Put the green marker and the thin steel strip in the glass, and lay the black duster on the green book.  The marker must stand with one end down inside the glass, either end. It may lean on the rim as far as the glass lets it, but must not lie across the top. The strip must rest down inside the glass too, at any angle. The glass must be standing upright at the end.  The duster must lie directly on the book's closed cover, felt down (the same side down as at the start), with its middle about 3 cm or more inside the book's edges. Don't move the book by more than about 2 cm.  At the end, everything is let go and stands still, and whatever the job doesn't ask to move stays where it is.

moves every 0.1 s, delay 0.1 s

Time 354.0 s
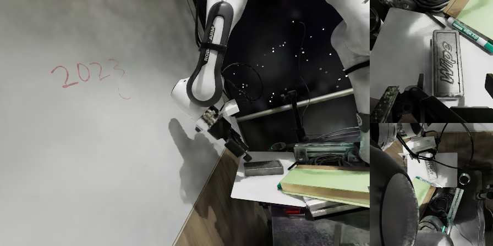C511 R528579399543590490478500403079e583437375

R496496503
R496496503
R496496503
R495496503
R496497502
R498497501
R499498500
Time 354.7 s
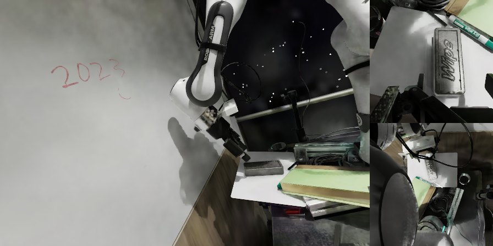C511 R527578400543590492478502403079e583437375

hold
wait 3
R506511499
R513523498
R519535497
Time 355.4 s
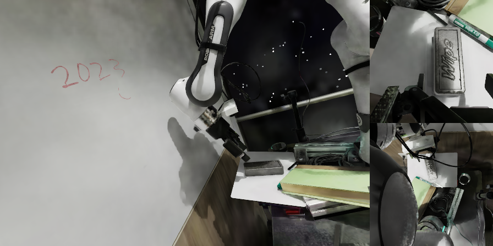C511 R527578400543590492478503403079e582438375

R522544496
R521543497
R519538499
R514527501
